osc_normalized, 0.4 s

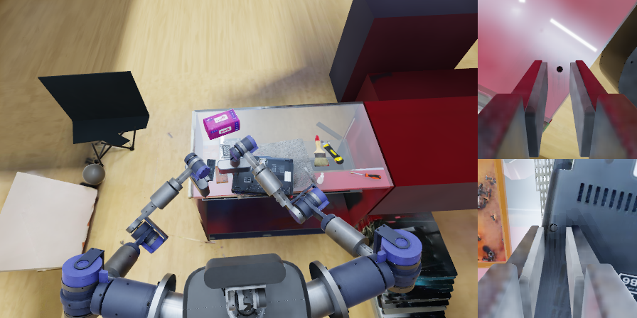R 598 -8 51, 24 0 -97, 1 -100 0, 13. L 524 171 24, 0 -1 -100, -87 -50 1, 13. Camera -119 6 1342, 53 -2 -85, -8 -100 -2

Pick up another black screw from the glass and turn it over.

[0.000, 0.000, 0.000, 0.000, 0.000, 0.000, 0.71, 0.001, 0.000, -0.028, 0.000, 0.000, 0.000, 0.72]
